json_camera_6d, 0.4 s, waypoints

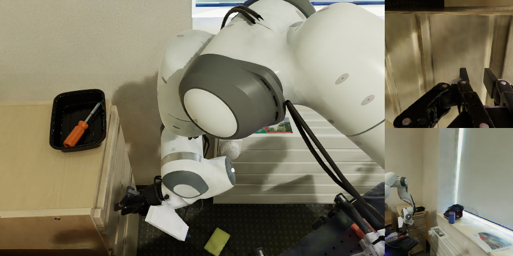R -195 224 939, -83 36 43, -56 -55 -62, 26. Camera 741, 0 -66 -75
{"arm": {"position": [-0.195, 0.224, 0.939], "rotation": [-0.013, 0.755, -0.656, -0.560, -0.549, -0.621], "gripper": 0.026}}

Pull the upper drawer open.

{"arm": {"position": [-0.213, 0.224, 0.937], "rotation": [-0.014, 0.746, -0.666, -0.554, -0.560, -0.616], "gripper": 0.026}}
